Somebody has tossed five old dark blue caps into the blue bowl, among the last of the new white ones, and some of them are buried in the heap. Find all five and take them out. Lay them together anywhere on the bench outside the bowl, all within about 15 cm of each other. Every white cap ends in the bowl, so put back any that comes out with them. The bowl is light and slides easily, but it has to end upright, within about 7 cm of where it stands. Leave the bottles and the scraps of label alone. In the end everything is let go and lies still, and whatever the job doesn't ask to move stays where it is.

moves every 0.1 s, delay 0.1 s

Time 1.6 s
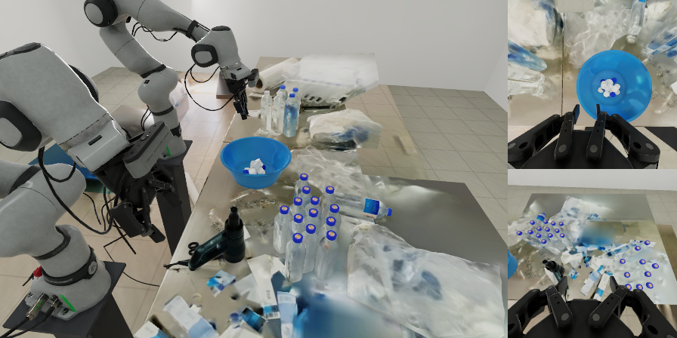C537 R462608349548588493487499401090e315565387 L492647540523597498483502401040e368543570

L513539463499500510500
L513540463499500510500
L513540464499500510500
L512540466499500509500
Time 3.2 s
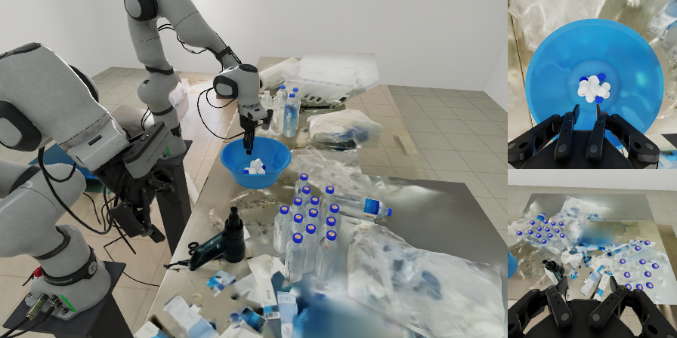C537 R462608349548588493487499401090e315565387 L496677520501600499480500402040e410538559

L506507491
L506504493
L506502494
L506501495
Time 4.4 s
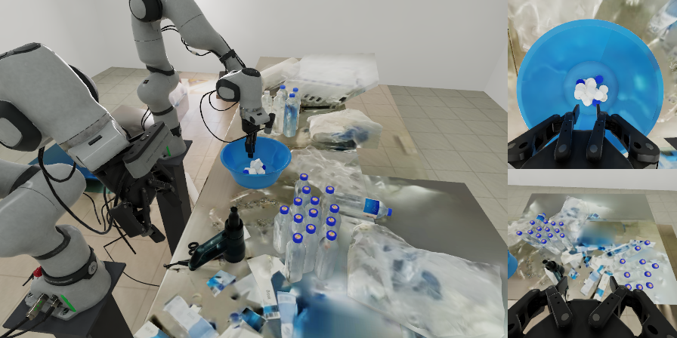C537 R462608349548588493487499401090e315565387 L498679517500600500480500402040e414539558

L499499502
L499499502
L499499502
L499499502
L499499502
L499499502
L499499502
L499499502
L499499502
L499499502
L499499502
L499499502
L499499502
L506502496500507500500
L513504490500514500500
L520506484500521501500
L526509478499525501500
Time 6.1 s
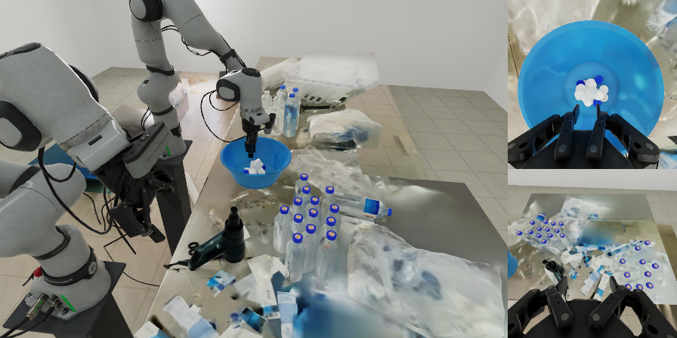C537 R462608349548588493487499401090e315565387 L499679517501600501474501403040e415539558

L521511479499519502500
L520514478499519503500
L518514478500518503500
L518513478500518502500
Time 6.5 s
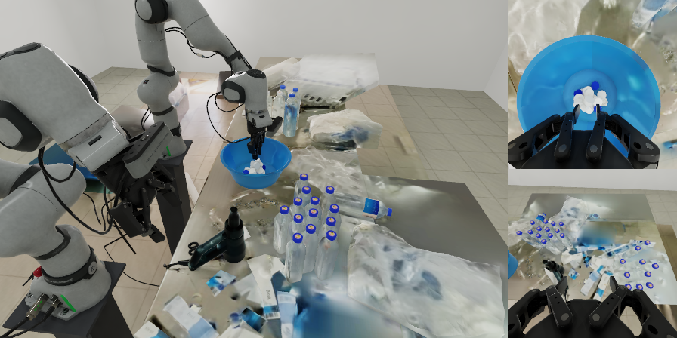C537 R462608349548588493487499401090e315565387 L504679514501600501457501410040e420541557

L514510481499514502500
L512509482499512502500
L510508483499511502500
L510508484499511502500
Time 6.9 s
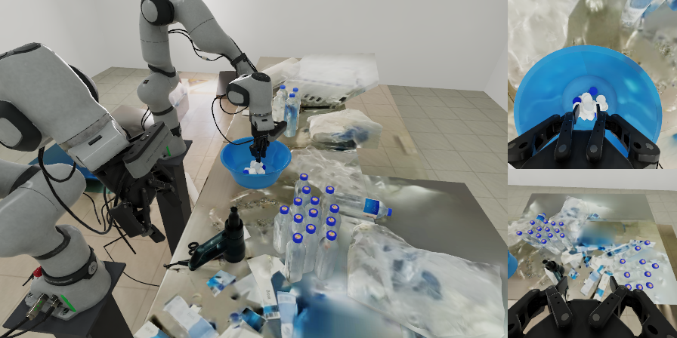C537 R462608349548588493487499401090e315565387 L508681511501600501446501416040e425542555

L510508483500511502500
L510509484500512502500
L510509483500512502500
L508509485499509502500
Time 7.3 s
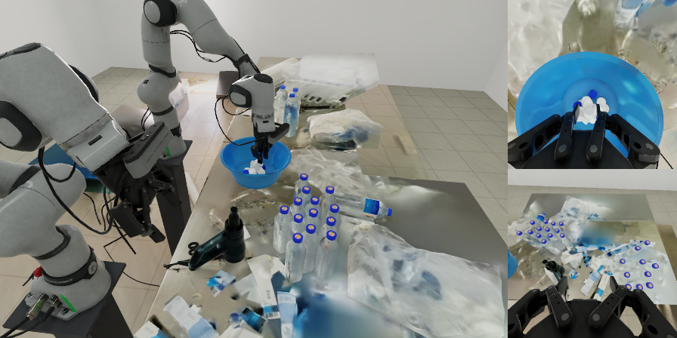C537 R462608349548588493487499401090e315565387 L510682510501600501439502421040e427543555

L506508487499506502500
L504507488499505502500
L503506489499504502500
L502505490499504502500
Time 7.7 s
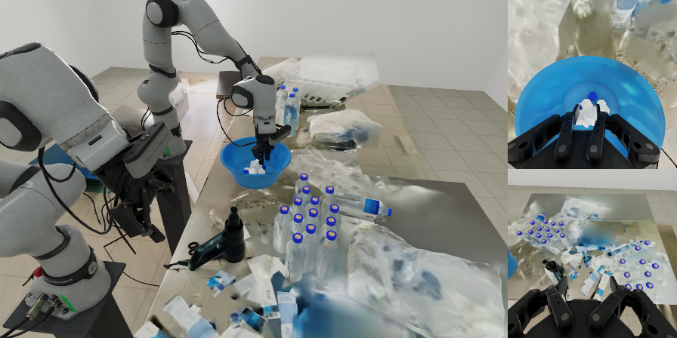C537 R462608349548588493487499401090e315565387 L511682509501600501436502423040e429544554

L502505490499503502500
L502505491499503502500
L501505493
L500503495
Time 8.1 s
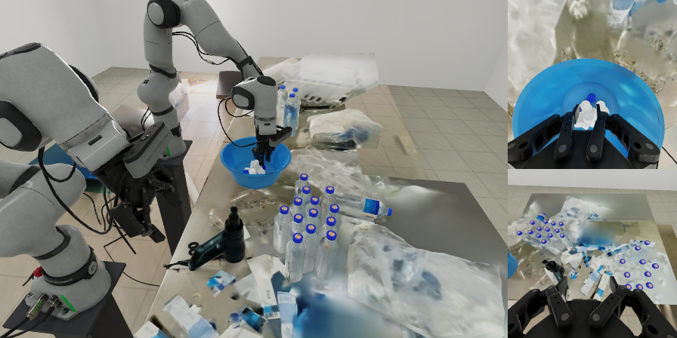C537 R462608349548588493487499401090e315565387 L512683507500600501434501425040e430545554

L500501498
hold
L499497500
L498497500
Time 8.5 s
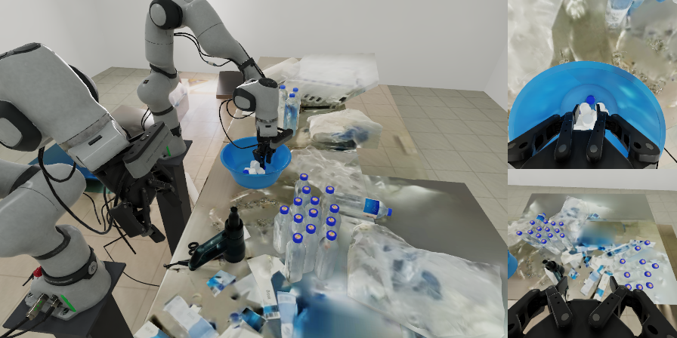C537 R462608349548588493487499401090e315565387 L512684506499600500433500426040e432545553

L498498500
L498498500
L498498500
L498498500
L498498501
L498498501
L498498501
L498498501
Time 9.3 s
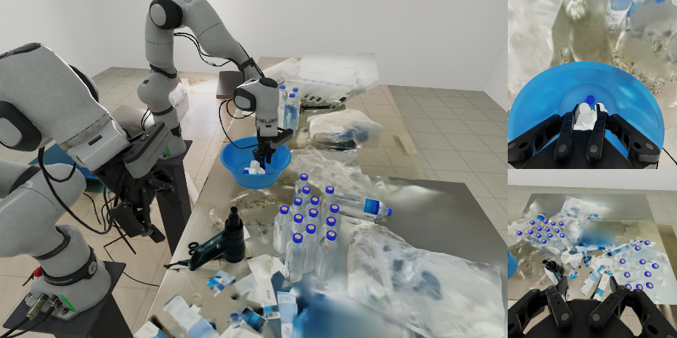C537 R462608349548588493487499401090e315565387 L512684506499600500434499425040e432545553

L498498501
L498498501
L498499502
L498500502
L498501502
L498501501
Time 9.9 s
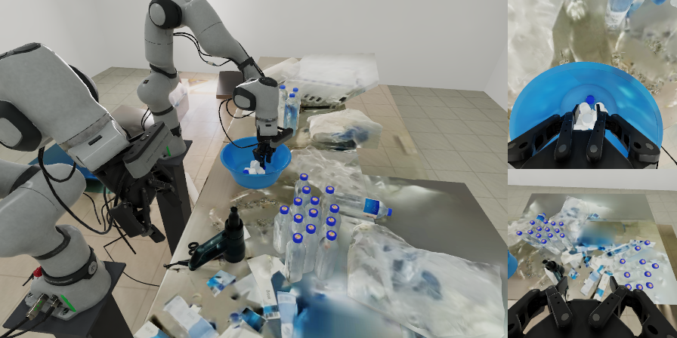C537 R462608349548588493487499401090e315565387 L512683506499600500434500425040e431545553

hold
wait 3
L501503500
L501506500
L501508500
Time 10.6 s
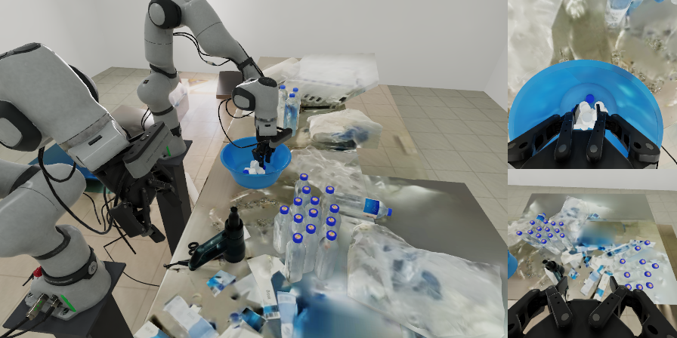C537 R462608349548588493487499401090e315565387 L511684506499600500433500425040e431545554

L502510499
L503512499
L504513498
L505515498
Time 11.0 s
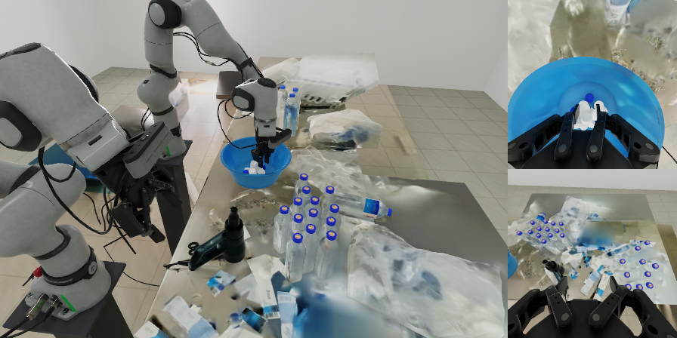C537 R462608349548588493487499401090e315565387 L511685507499600500433499425040e431545553

L505517498
L506518498
L507519497
L507520497
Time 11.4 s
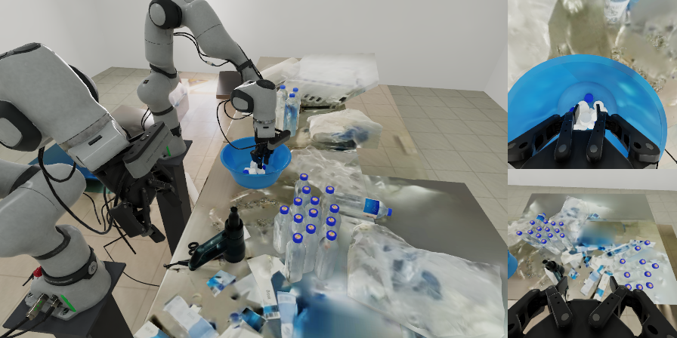C537 R462608349548588493487499401090e315565387 L510686507499600500433499425040e432545553

L507519497
L507519498
L508520498
L508519499
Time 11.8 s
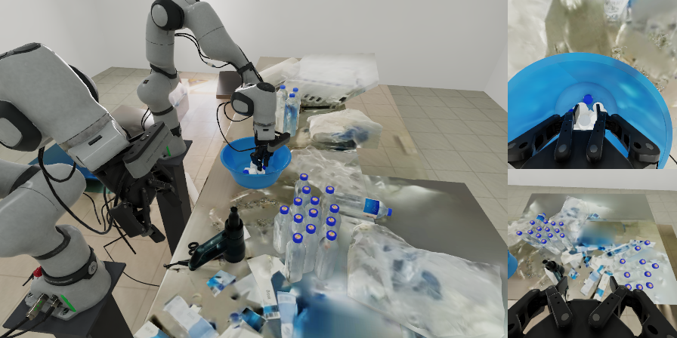C537 R462608349548588493487499401090e315565387 L510689506498600499434498425040e433546553

L508520499
L508520499
L508519499
L508519499
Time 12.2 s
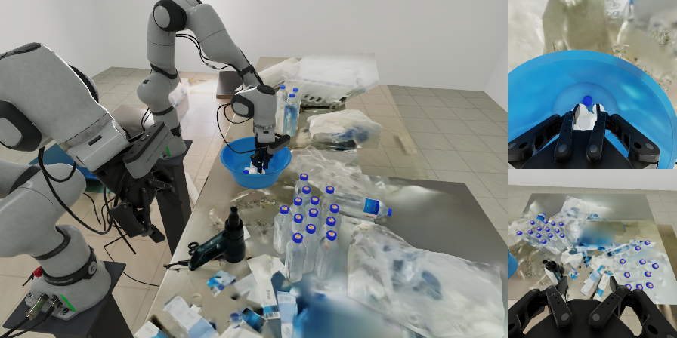C537 R462608349548588493487499401090e315565387 L510692506498600499434498425040e435547552

L508520499
L508519499
L508520500
L509520500502500498500
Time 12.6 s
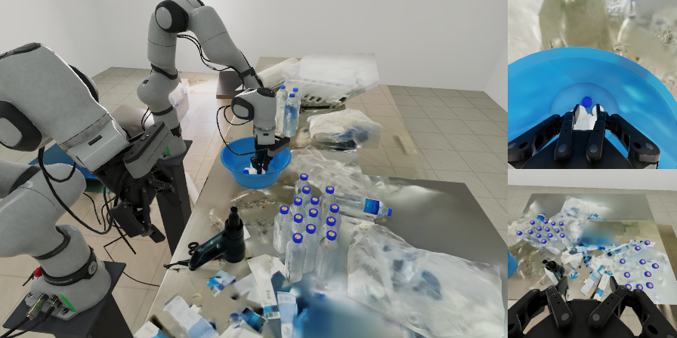C537 R462608349548588493487499401090e315565387 L509694506498600498434497425040e437548552

L509520500502500498500
L509520500502500498500
L509520500502500498500
L509520500502499498500
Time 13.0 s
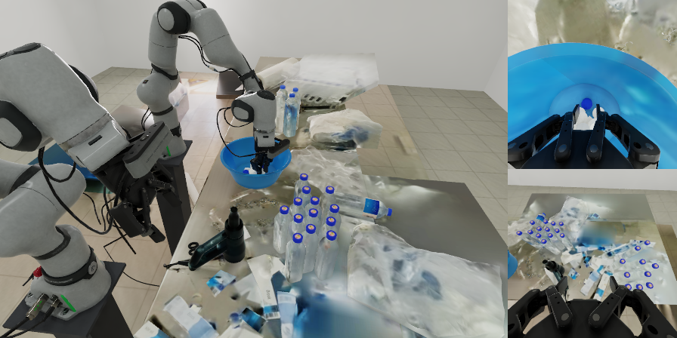C537 R462608349548588493487499401090e315565387 L510697506498600498433497425040e438549551

L509520499502499498500
L508520499502499498500
L508519499502500498500
L508517499502500498500
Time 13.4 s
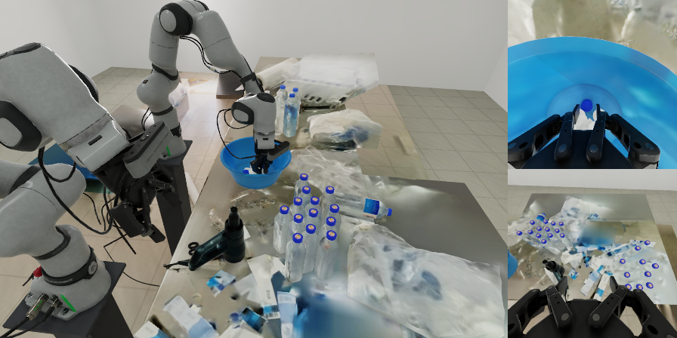C537 R462608349548588493487499401090e315565387 L510699506498600498434498425040e440550551

L509514499
L509512499502499498500
L509511499502499498500
L509511499502499498500
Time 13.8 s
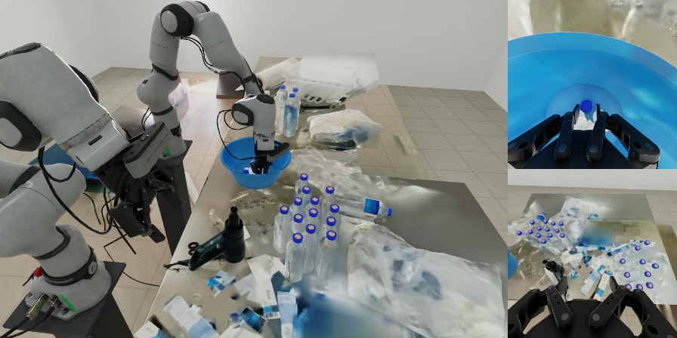C537 R462608349548588493487499401090e315565387 L509700506498600498434498425040e441551551

L509511499
L508510499
L506508498
L504506499
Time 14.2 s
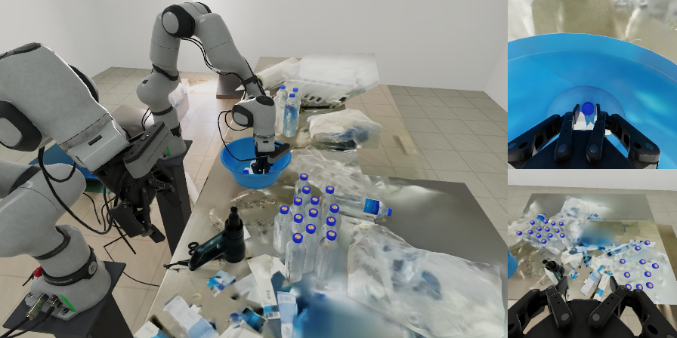C537 R462608349548588493487499401090e315565387 L511702506500600499434500425040e442552550

L502504499
hold
hold
L500496500
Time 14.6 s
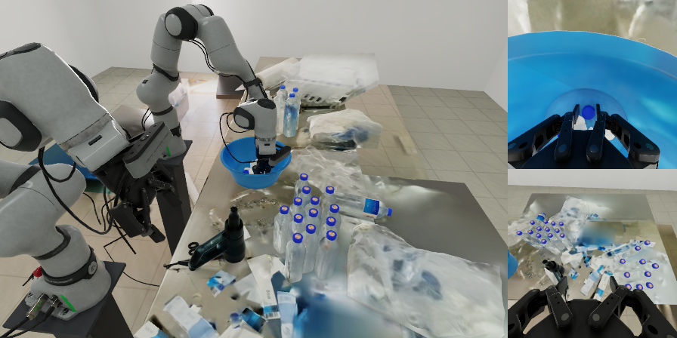C537 R462608349548588493487499401090e315565387 L512704506500600500434500425040e444553550

L500496500
L500496500
L500496500
L499497501
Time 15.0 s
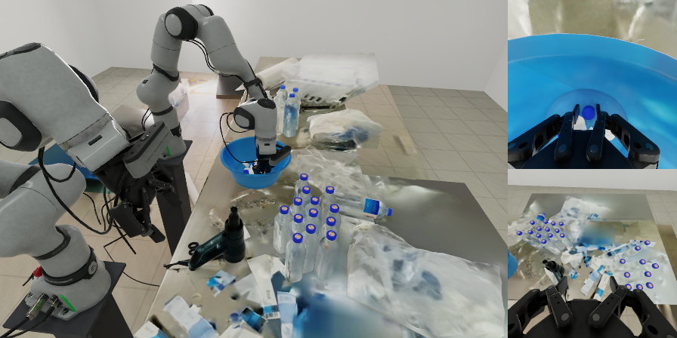C537 R462608349548588493487499401090e315565387 L512704506500600500434500425040e444553550

L499497501
L499497501
L499497501
L499497501
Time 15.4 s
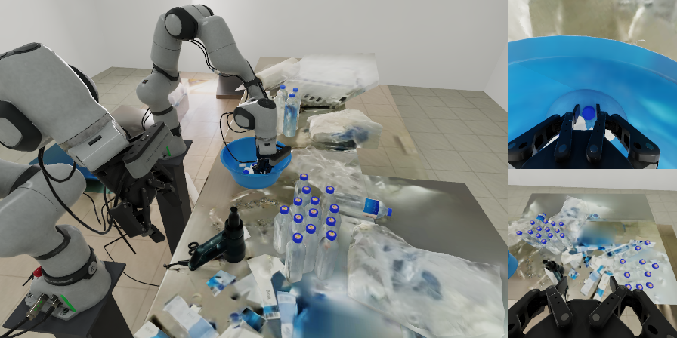C537 R462608349548588493487499401090e315565387 L512704506500600500434500425040e444553550

L498497501
L498498501
L498498501
L497499501
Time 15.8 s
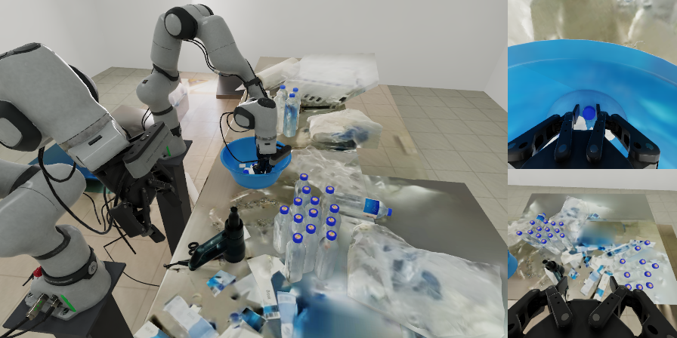C537 R462608349548588493487499401090e315565387 L512703506500600500434500425040e444553550

L497500502
L497500501
L497500501
L497500501
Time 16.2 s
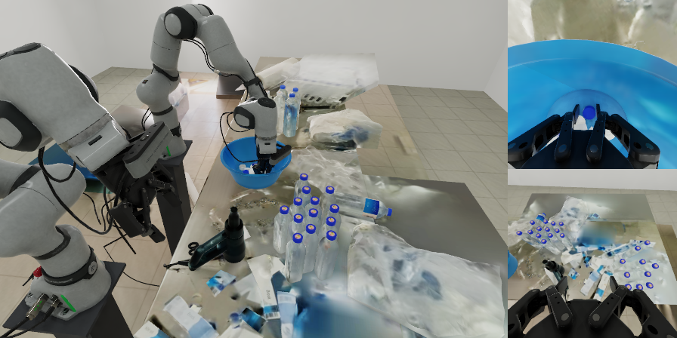C537 R462608349548588493487499401090e315565387 L512703506500600500434500425040e443553550

L498500501
hold
L498500501
L498500501
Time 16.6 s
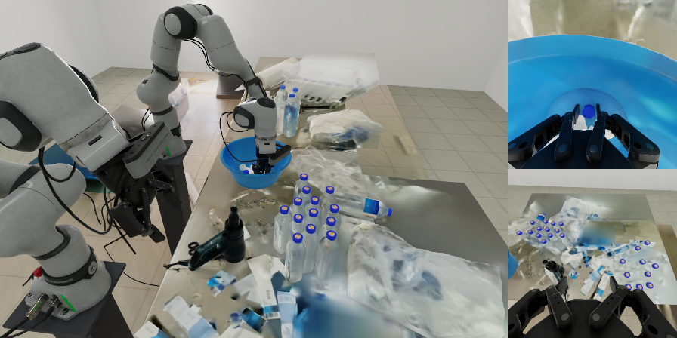C537 R462608349548588493487499401090e315565387 L512703506500600500434500425040e443553550

L498500501500500500460
L499500501500500500460
L500500500500500500460
L500500500500500500472
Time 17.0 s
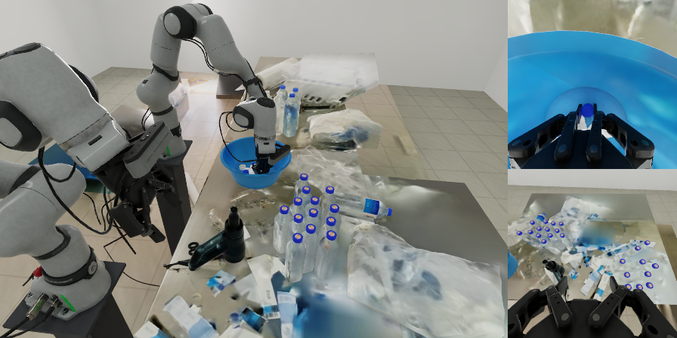C537 R462608349548588493487499401090e315565387 L511703506500600500434500425027e443552550

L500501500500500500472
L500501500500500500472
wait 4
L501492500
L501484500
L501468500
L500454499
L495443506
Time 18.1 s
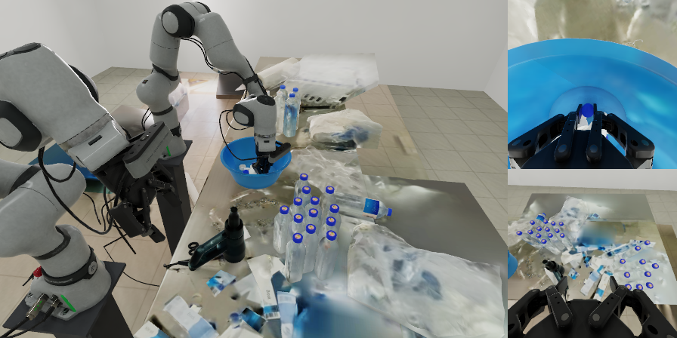C537 R462608349548588493487499401090e315565387 L512699507500600502434501425027e440550551

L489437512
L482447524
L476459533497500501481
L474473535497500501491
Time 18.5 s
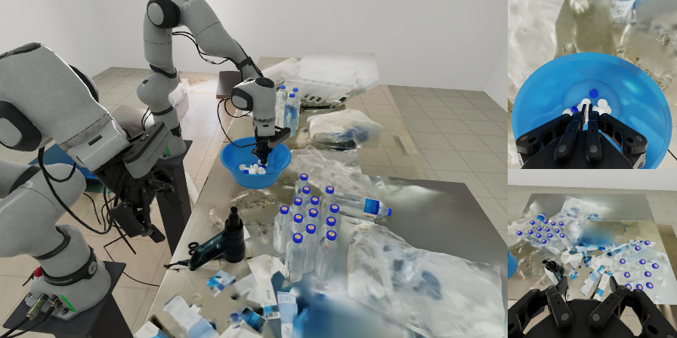C537 R462608349548588493487499401090e315565387 L510683511501600503434503425004e428544554

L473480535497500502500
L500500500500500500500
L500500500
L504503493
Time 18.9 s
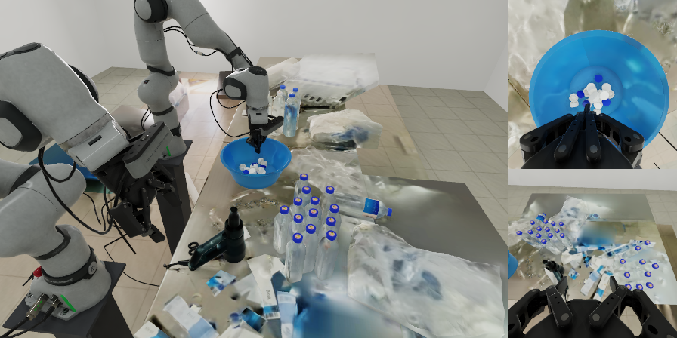C537 R462608349548588493487499401090e315565387 L505677519501600503434503425000e418540558

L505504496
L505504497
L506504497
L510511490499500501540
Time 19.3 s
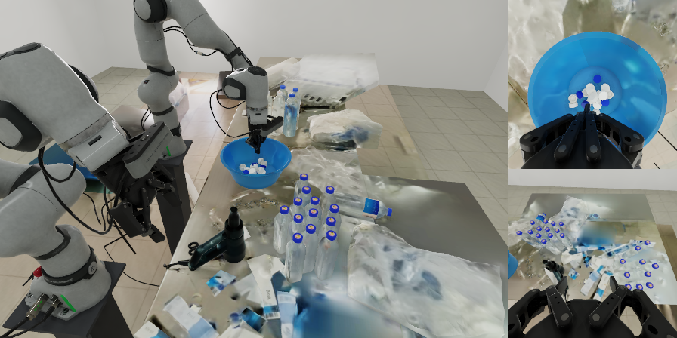C537 R462608349548588493487499401090e315565387 L504677519501600504434504425000e418540558

L514518482498500501540
L519525475498500501540
L523528470498499501530
L524528470498499501517
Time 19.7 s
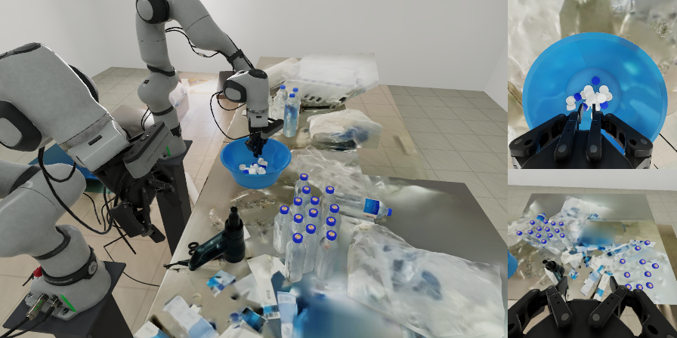C537 R462608349548588493487499401090e315565387 L505680516501600503434503425029e421541557

L523525472498500501506
L519519478
L518515481
L516512483498499500500
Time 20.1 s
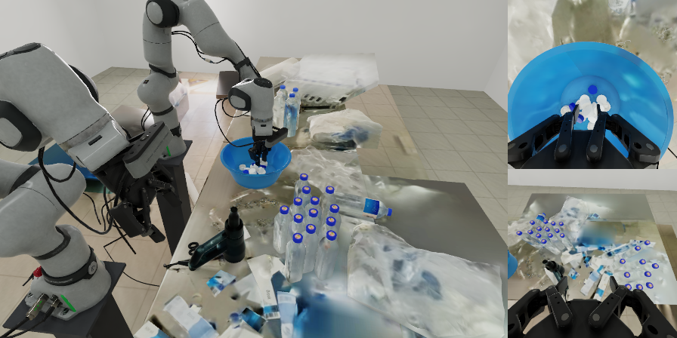C537 R462608349548588493487499401090e315565387 L508686511499600502434501425041e429544554

L515511483
L515511484
L514512484
L514512484
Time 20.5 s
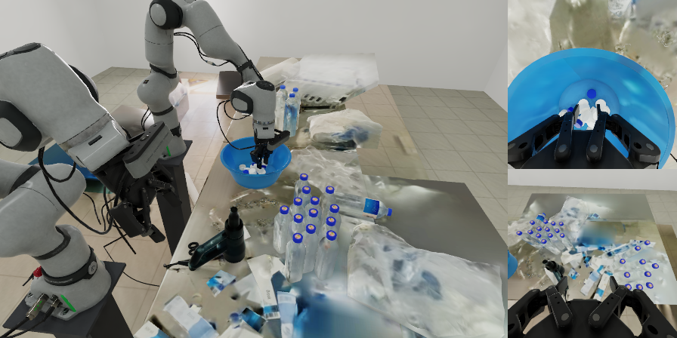C537 R462608349548588493487499401090e315565387 L510688509499600502434500425041e432545553

L514512484
L513511486
L512509488
L511507491
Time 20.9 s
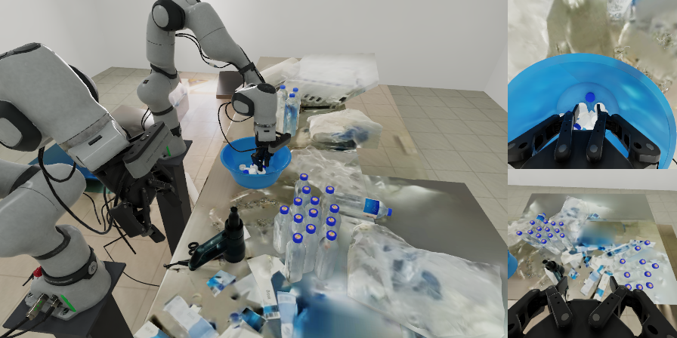C537 R462608349548588493487499401090e315565387 L511689507499600501434500425041e434547553

L511506492
L511505492
L509505493
L506505495
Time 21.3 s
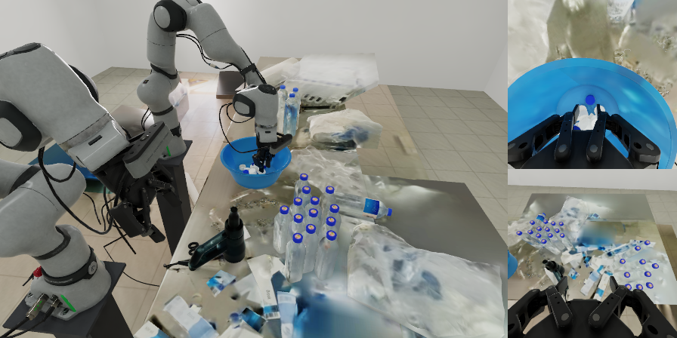C537 R462608349548588493487499401090e315565387 L512690505499600501434500425041e435547552

L503503497
hold
hold
L499497501
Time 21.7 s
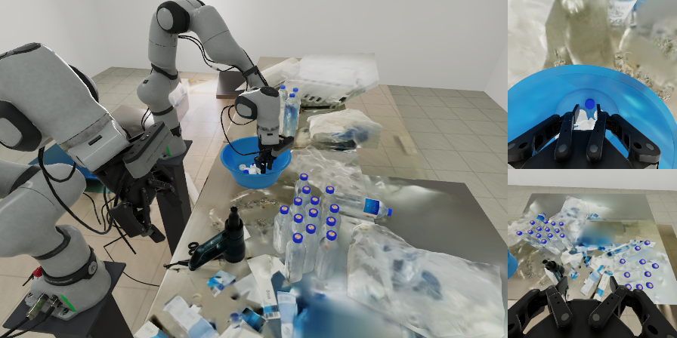C537 R462608349548588493487499401090e315565387 L514692504499600500434500424041e438549552

L499497502
L499498502
L499498502
L499498502
L499498502
L499498502
L499498502
L499498502
L499498502
L499498502
L498498502
L498499502
L497500502
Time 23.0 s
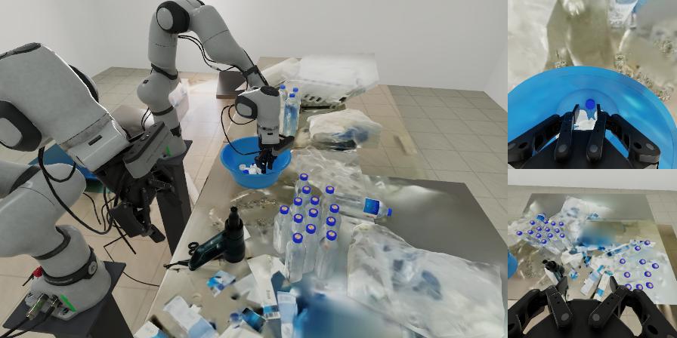C537 R462608349548588493487499401090e315565387 L514691504500600500434500424041e437549552

L497500502
L497500501
L498500501
hold
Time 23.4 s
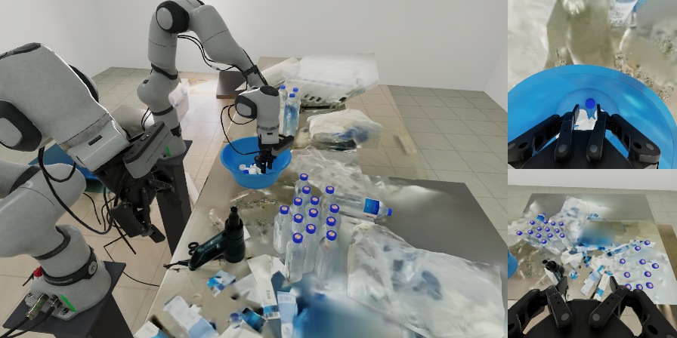C537 R462608349548588493487499401090e315565387 L514691504499600500435500424041e437548552

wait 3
L499503500499501500500
L497505501
L497506501
L498508501
